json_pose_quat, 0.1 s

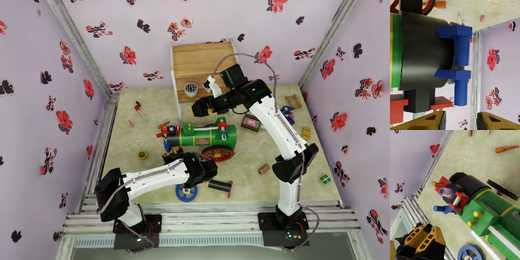R 346 28 322, 10 76 -64, 53 -58 -62, 93. L 238 155 205, 78 47 -41, -52 86 0, 25. Camera -129 44 961, 53 1 -85, -1 -100 -2
{"right": {"position": [0.346, 0.028, 0.322], "rotation": [0.395, -0.875, -0.230, -0.162], "gripper": 0.093}, "left": {"position": [0.238, 0.155, 0.205], "rotation": [0.522, -0.226, 0.809, 0.145], "gripper": 0.025}}

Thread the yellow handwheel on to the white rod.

{"right": {"rotation": [0.396, -0.874, -0.230, -0.161]}, "left": {"position": [0.238, 0.157, 0.213], "rotation": [0.532, -0.216, 0.805, 0.151]}}
